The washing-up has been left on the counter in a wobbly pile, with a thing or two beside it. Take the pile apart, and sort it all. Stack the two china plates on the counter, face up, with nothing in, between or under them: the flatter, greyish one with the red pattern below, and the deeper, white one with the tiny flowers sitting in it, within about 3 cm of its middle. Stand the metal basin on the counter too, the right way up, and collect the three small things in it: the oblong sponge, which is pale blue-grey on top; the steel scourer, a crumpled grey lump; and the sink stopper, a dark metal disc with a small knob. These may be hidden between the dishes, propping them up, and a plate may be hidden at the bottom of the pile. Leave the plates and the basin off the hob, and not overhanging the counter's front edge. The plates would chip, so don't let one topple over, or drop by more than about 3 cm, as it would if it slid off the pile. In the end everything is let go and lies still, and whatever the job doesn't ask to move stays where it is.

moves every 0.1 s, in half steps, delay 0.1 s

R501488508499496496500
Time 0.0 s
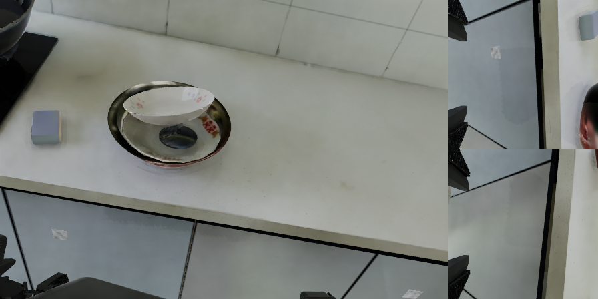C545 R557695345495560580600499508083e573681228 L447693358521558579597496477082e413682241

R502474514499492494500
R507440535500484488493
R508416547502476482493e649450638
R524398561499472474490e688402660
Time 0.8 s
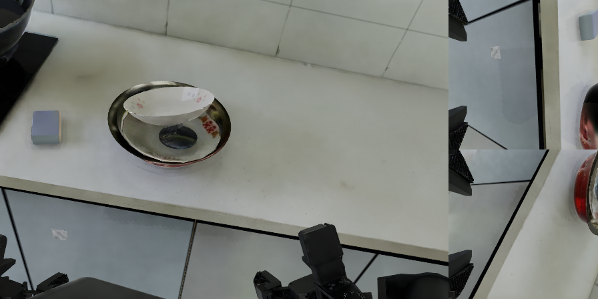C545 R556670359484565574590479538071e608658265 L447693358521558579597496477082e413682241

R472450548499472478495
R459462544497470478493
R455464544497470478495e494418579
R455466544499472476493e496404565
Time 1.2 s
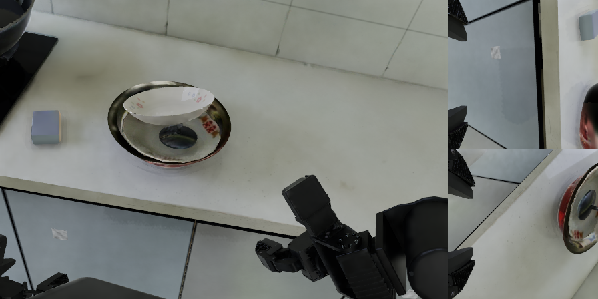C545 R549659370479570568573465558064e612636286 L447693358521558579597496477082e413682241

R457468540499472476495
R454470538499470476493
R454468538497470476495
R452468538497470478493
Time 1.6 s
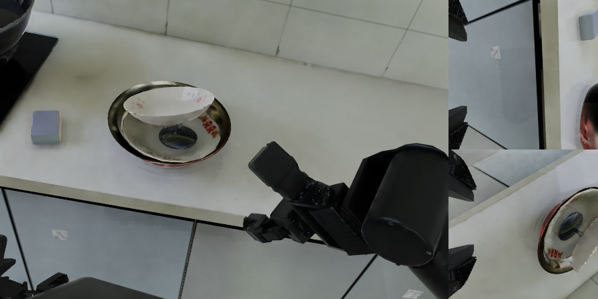C545 R540653379477574563553456572058e609619298 L447693358521558579597496477082e413682241

R452470536497470478495
R454474536497470476493
R456474538499472476495e467404522
R461474539499472476493e462410519
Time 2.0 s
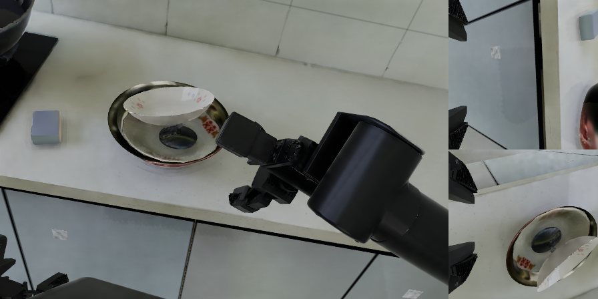C545 R531648385475578557532451581052e603606304 L447693358521558579597496477082e413682241

R465470543499472476495
R463472541497474476493
R461472541497474476495
R461470543497472478493
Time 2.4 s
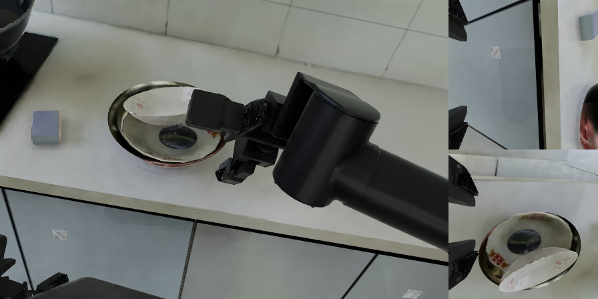C545 R521642393477583550505449586045e594591309 L447693358521558579597496477082e413682241

R463470545497474478494
R465472545499476478493
R467474539500478482495
R479480529498484488500
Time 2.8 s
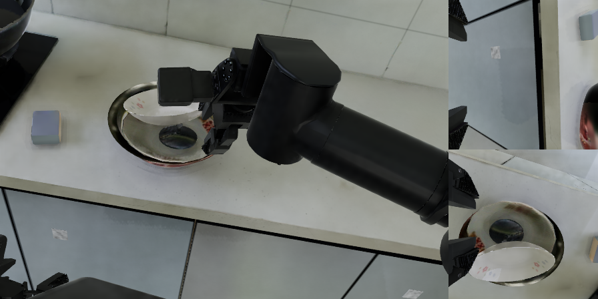C545 R512636401481588544480452585039e582583313 L447693358521558579597496477082e413682241

R485484524499488490500
R485486522499488490500
R484486518501490492500
R490488515501494494500
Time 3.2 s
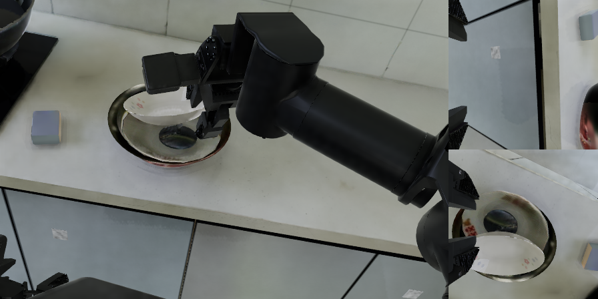C545 R508634405483589542467455583037e575581316 L447693358521558579597496477082e413682241

R491490511499494494500
R493492509499494496500
R495492511499496496500
R495494509499496496500
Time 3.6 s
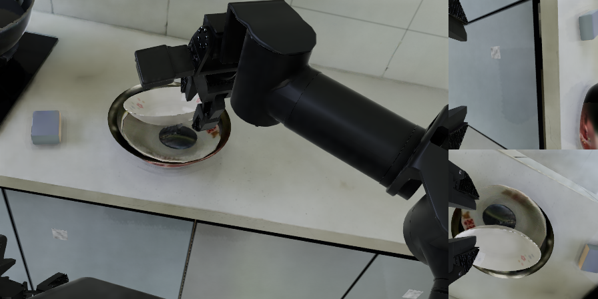C545 R506632407485590541462457582037e571581317 L447693358521558579597496477082e413682241

R491494509499494496500
R495494509
R499498506
R502500502
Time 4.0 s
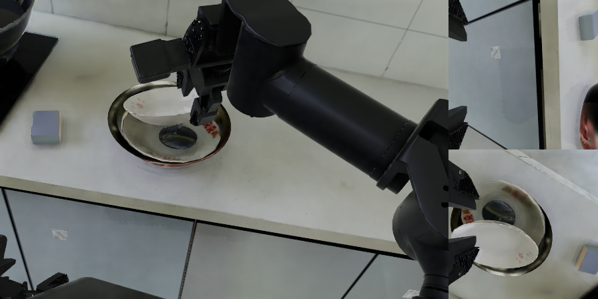C545 R505631409485590540459458581037e568581318 L447693358521558579597496477082e413682241

hold
hold
R499512504
R497522508
R494540513
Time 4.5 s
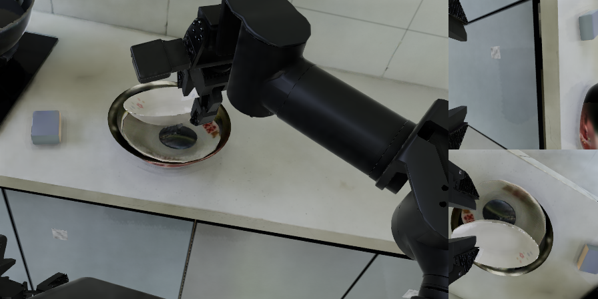C545 R504632410485590540459458581037e568582318 L447693358521558579597496477082e413682241

R492550517
R494548517
R496538515
R497524510
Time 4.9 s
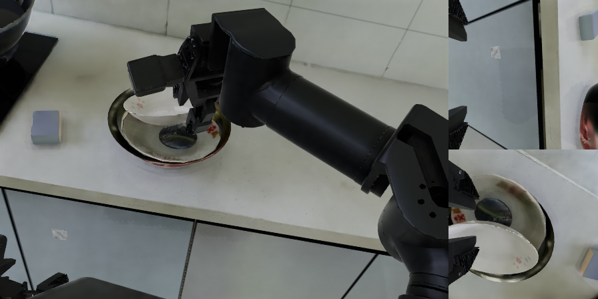C545 R503640412485591540459458581037e566585320 L447693358521558579597496477082e413682241

R497516506
R499508504500500500463
R498502502500500500463e504512503
R500500502500500500472e504512503
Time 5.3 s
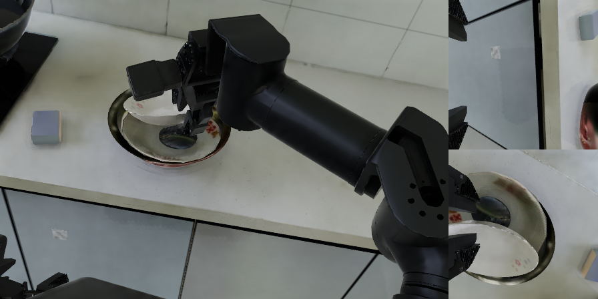C545 R503643414486591540458458581019e566587321 L447693358521558579597496477082e413682241

R498500498500500502490
R500496502502500502495
R498496502500500502495
R498486500500500502495
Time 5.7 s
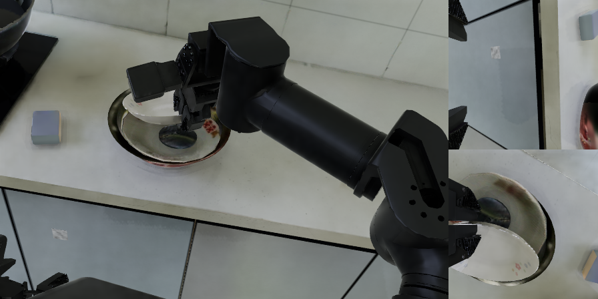C545 R503644413485591540458458581005e566588321 L447693358521558579597496477082e413682241

R498474500
R498450502
R499428504
R497436504
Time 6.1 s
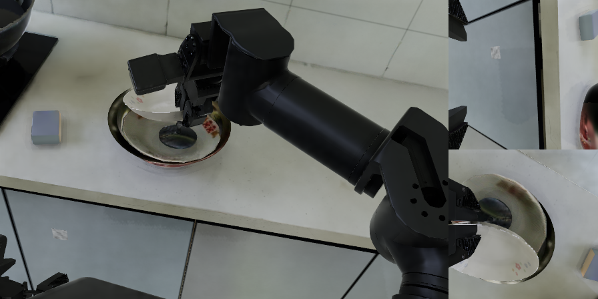C545 R503639413485591539458459581005e565587321 L447693358521558579597496477082e413682241

R497452504
R498476502
R498484502
R498492502
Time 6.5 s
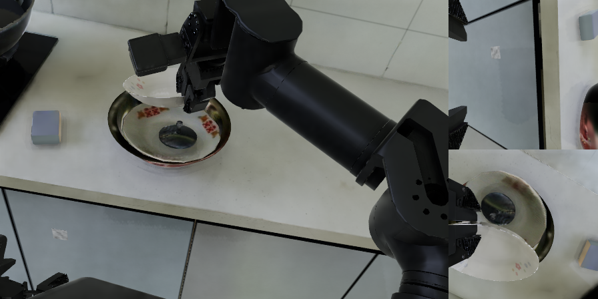C545 R503632413485591539459458581005e564584320 L447693358521558579597496477082e413682241

R498492500
R498492500
R498492500
R500496502
hold
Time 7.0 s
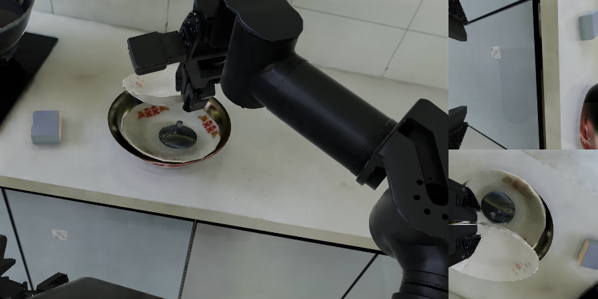C545 R503631413485591540459458581005e564584320 L447693358521558579597496477082e413682242

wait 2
R510502499 L501492504501502504500
R520504497502502500495 L501484510501504506500
R539510493504506499495 L505464522503508512493
R555516489504508501495 L502452528506510515493e466504595
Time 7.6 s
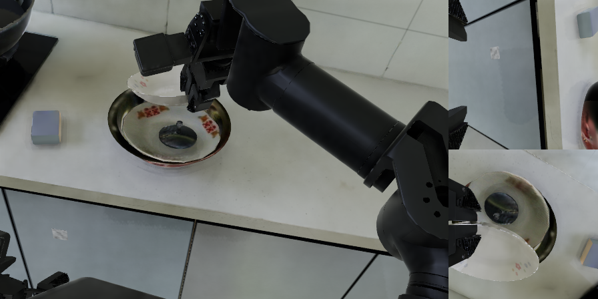C545 R507631413485590542460456580005e569584319 L446692359520560577597501474082e411682249

R567520487504508501495 L505438536508512517491e422480615
R567520485506506499495 L499440536505514522494
R566520483506506499495 L501434540505516524493e406440629
R566522483504508501495 L503430542505516526500e396414620
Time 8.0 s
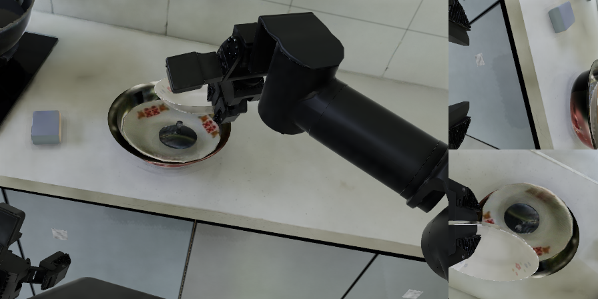C545 R521635411486587547466452581005e582585314 L447680365519559578593516466072e398676270

R567522485504508501495e559522474 L505434540505516526494
R567522485504506501495e557524475 L507440535505516526500
R562524484504506501495 L514446532505516524494e438388581
R562522484504508501495 L520454530505516524495e453390575
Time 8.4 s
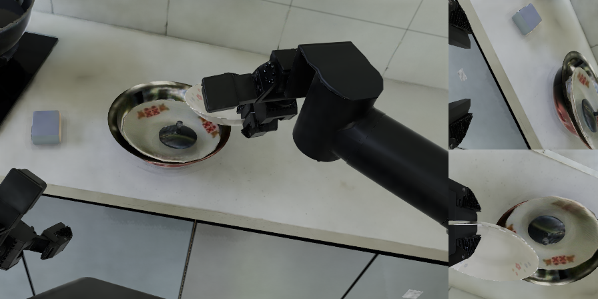C545 R534637409488585550470448580005e592588309 L448669372517560578586530458067e384661288

R564524484504508501495 L525464525505514526494
R567524485504508501495 L533470520505514526495
R569526485504508501495 L542478515503516524494e515436573
R567526485504506501495 L548482514503516524495e521438568
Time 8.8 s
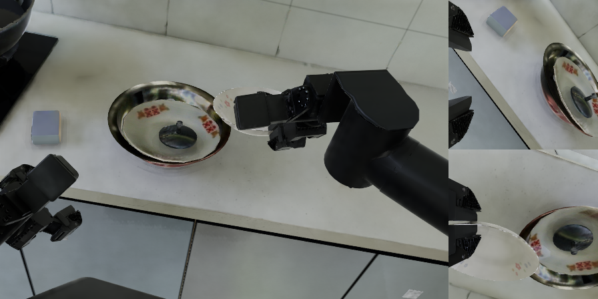C545 R548640407490583555476444580005e602591302 L453662376514560579574546452060e381645303

R567526485504508501495 L544482515505516526494
R565524486504508501495 L550484514505516524495
R564524484504506501495e535534461 L550484514505516524494
R567524485504506501495e535536461 L550484512503516524495e539432555
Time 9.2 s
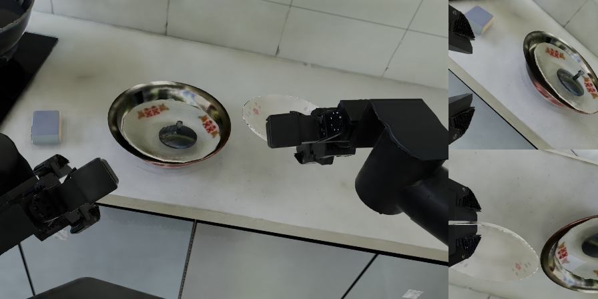C545 R562644404492580559482441578005e610595294 L462659379512560579560559446054e388635316

R562526484504508503495 L548484512503514524494e539424550
R561522486504508501495 L544482515507514525495
R563522486504506501495 L546484512505516526494
R565524486504506501495 L546486512503516526495e553432538
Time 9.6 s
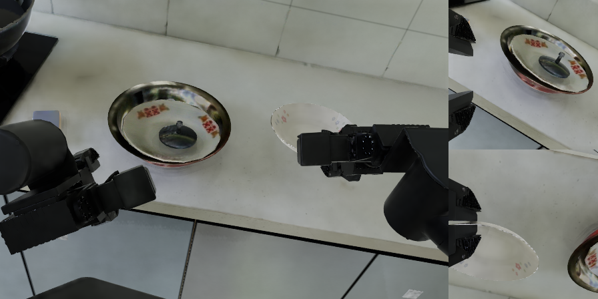C545 R578647402494577563487437576005e617601284 L473656382510559580540571442047e399621327

R567524485504508501495 L546482514505514526494e554426531
R565524486504508501495 L544480517507514525495
R565526486504506501495 L544482515505514526494
R565526486504506503495 L546484512505514524495
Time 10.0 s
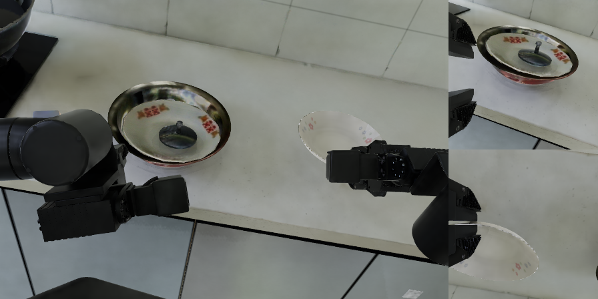C545 R590650400497575566492434574005e620605277 L481654385508559581524578441041e409611332

R565524486504508503495 L544484513505514522495e558440513
R559520488502508502495 L536488512505512520500e549440506
R541518491502504500495 L524482513508506515500
R531514494502504500495 L519490508503504512500
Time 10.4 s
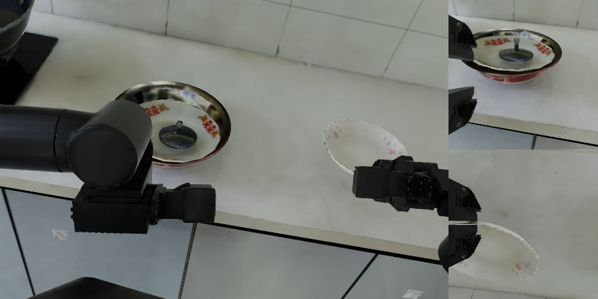C545 R603654397499572569497431572005e623608270 L490652386507558581507581442036e419602335

R528514494 L515494506501506510500
R526512495500502502495 L513492506503506508500
R522512495502502502495 L511490507505504505500
R518512496 L511494505503502506500e513468494
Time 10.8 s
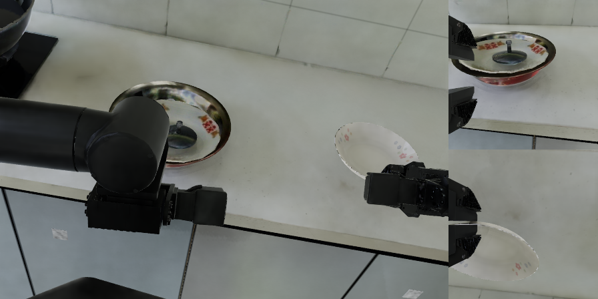C545 R609655396500571571499429571005e623609267 L493650387507557582499582443036e424596335

R510510497 L507494505e511464493
R510508497500502500495 L507490505502502504500
R512508497 L506494503503504506500
R512510497 L509496505503504506500e511470493
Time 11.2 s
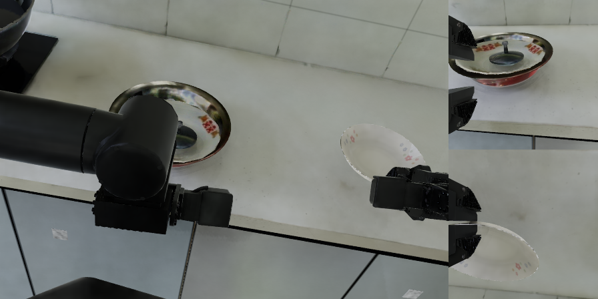C545 R611656396501570571500429570005e624610265 L494650388506557582497582443036e426592334

R510510497500502500495 L509494505e511462489
R506508497 L503490506
R500506498 L500496502
R496506499
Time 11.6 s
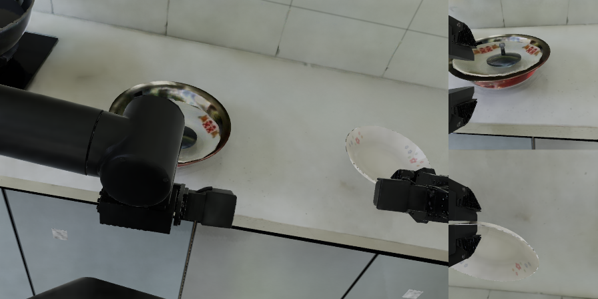C545 R613656396502570571501429570005e624610265 L495650388506557582495582444036e428588333

R498506498
R498506498
R498506498
R498504500
hold
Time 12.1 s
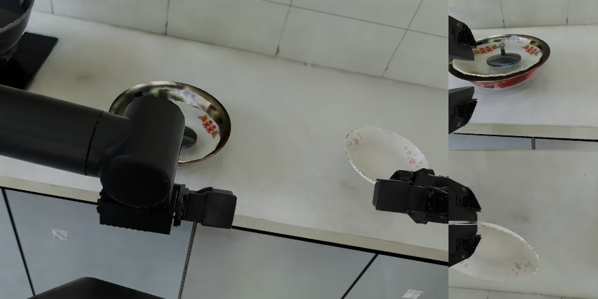C545 R613657395501570571501429570005e624610265 L495649388506556582494583444036e428588333

hold
hold
L503508512498498502486
L509514523497496504486
L511526539497492504488e534496502
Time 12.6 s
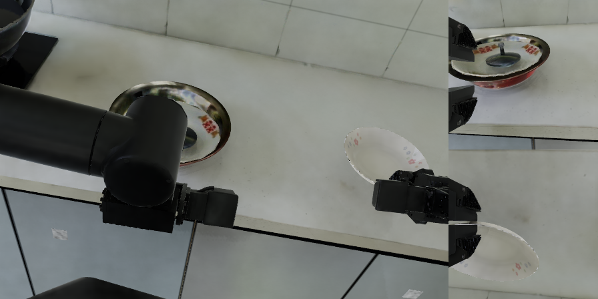C545 R613657395501570571500429570005e624610265 L496650390504557582494582443030e430588333

L512534547496492502495e536494499
L504528546
L497522539
L497520525
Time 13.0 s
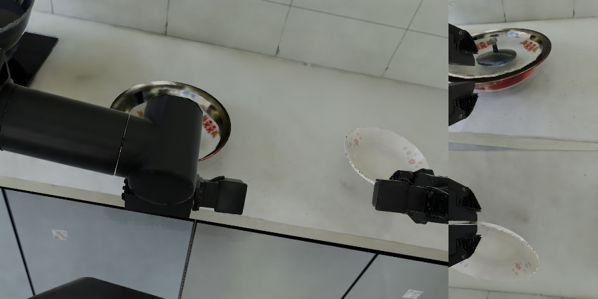C545 R613657396501570571500429570005e624610265 L498656398501558581495581442022e435588333

L498514514e509476491
L499506508500500500478e510464487
L495496505502500502478
L494498503502498502485
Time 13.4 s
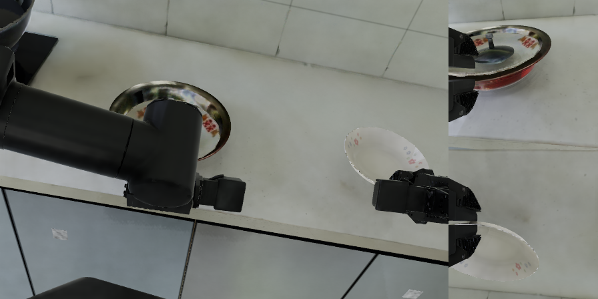C545 R613657396501570571500429570005e624610265 L498658401501558581495581442006e436586333

L498500500500498500495
L498498502500500500495
L498498502500500500495
L498486502
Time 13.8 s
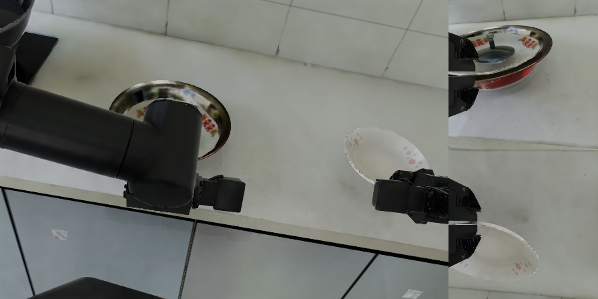C545 R613657396501570571500429570005e624610265 L498658401500558581494581442006e436584332

L500474502
L500450502e501456480
L501430504e501444474
L503430508
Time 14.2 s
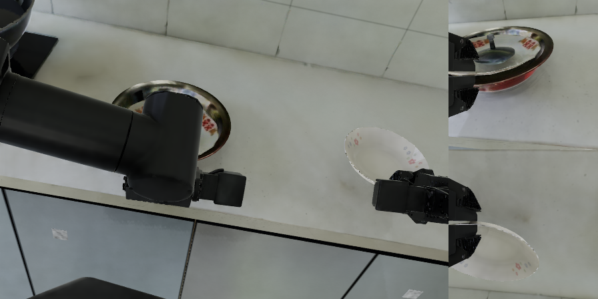C545 R613657396501570571500429570005e624610265 L497652400500560580495580440006e436580330

L503448508
L503470508
L503480508e503486492
L503486508e503490494
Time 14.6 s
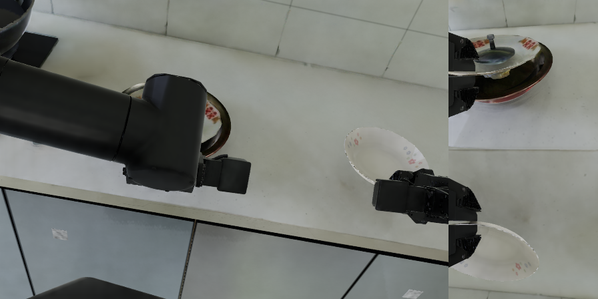C545 R613657396501570571500429570005e624610265 L497647400500560580494580440006e436576328

L503488506
L502492504
L501492504
L501492504
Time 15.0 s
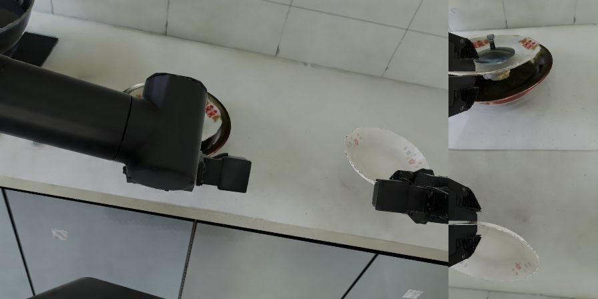C545 R613657396501570571500429570005e624610265 L497646400500559581494580441006e436575327

L502494502
L502496502
hold
hold
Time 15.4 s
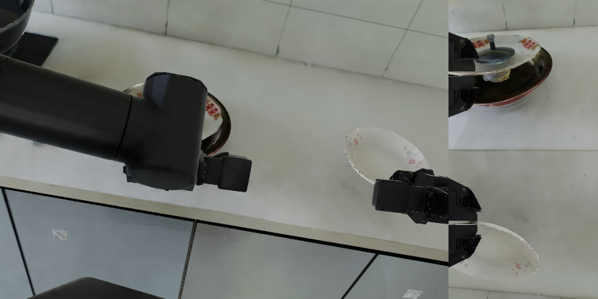C545 R613657396501570571500429570005e624610265 L497646400500559581495581441006e436575327

hold
L510498501500504500495
L520500501500510500495
L542502499500520498495
L556504497500528498495
L564504498500530500495
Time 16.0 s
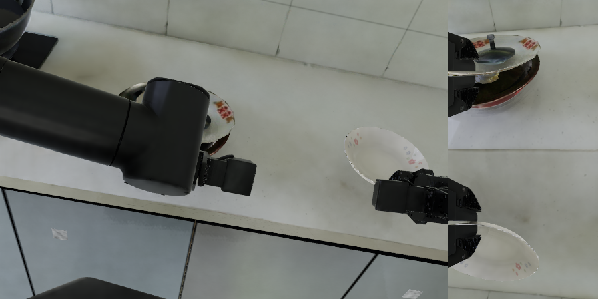C545 R613657396501570571500429570005e624610265 L504645401509559581489581442006e436574327

L564506498500532500495
L566506498500532500495
L564506498500532500495e487514508
L563506500502532500495e485522512
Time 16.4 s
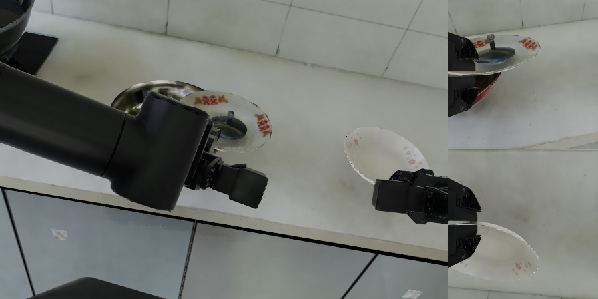C545 R613657396501570571500429570005e624610265 L520645400530558576475581448006e434574327

L566514496499532496495
L558530493498532498495
L548540498498532500495
L540552499498530500495
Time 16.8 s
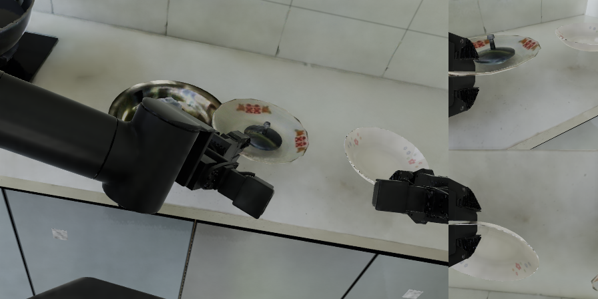C545 R613657396501570571500429570005e624610265 L533648399547557568466582455006e433578329

L538558499498530500495e487554524
L518542500496516501495e486546520
L508542499496508499495
L514538498500510498495
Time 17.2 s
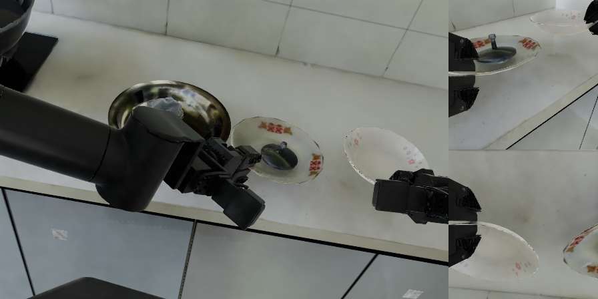C545 R613657396501570571500429570005e624610265 L539656399557557558458582461006e431585332

L512542497498510500495
L504540498
L502532498e493536511
L500530498e491536511
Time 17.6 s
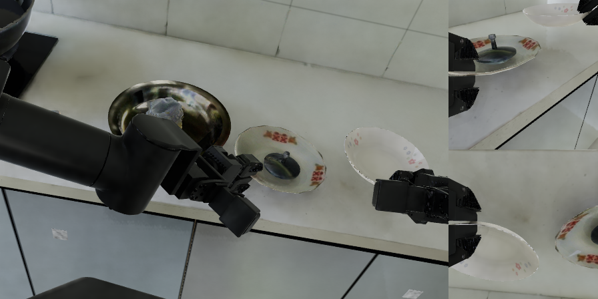C545 R613657396501570571500429570005e624610265 L541663399560557556456582463006e431590334

L499526496
L501520496
L500512500
L500516500
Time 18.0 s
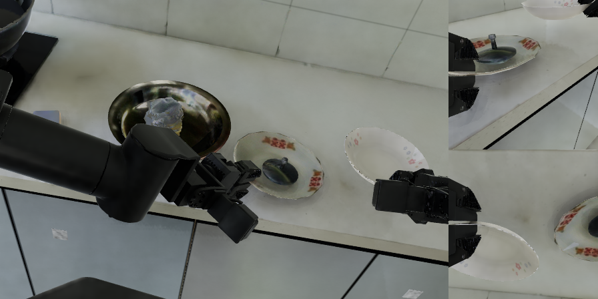C545 R613657396501570571500429570005e624610265 L541666399561557555457582463006e431594335

L500518498e495524505
L499518496e493526505
L499512496498500498515
L499508496498500500515
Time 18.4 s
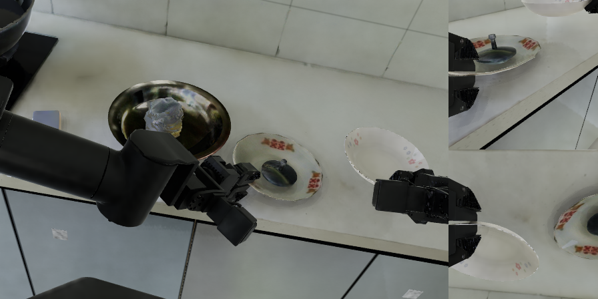C545 R613657396501570571500429570005e624610265 L541668399561557556457582463007e430597336

L499508494498500500512
L497512494496500501505
L497512494
L497512494
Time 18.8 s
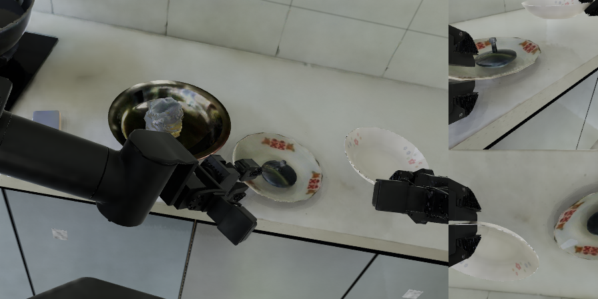C545 R613657396501570571500429570005e624610265 L541668399561556556457583463019e430597336

L497510494
L499506496
L500504498
hold
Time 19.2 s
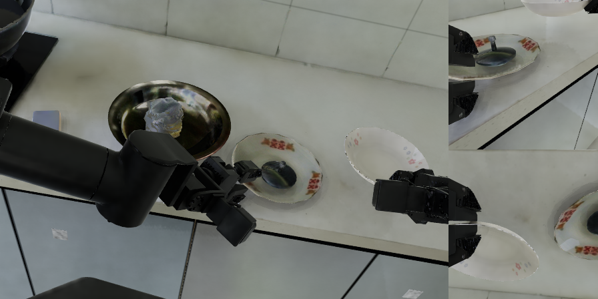C545 R613657396501570571500429570005e624610265 L541669399561557555457582463020e430597336

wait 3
L495500495
L489500489
L477496481
L469494476
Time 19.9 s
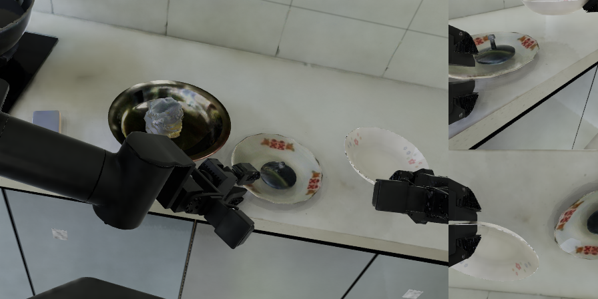C545 R613657396501570571500429570005e624610265 L540669397561557555457582462020e428597336

L471492477493494493500
L478490483484488488500e463516497
L487488490480484484500
L495488489475482481500
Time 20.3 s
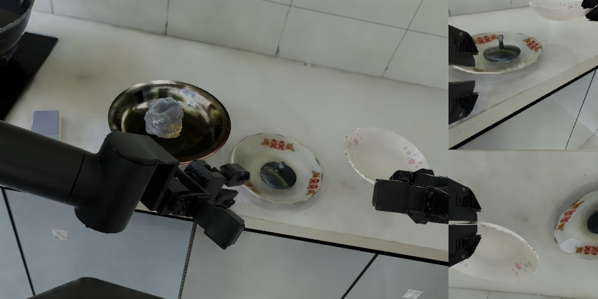C545 R613657396501570571500429570005e624610265 L535667394561557555465582454020e422598335

L495486491475482479500
L495484493475482477500
L495488495473480477500
L497488494473480479500
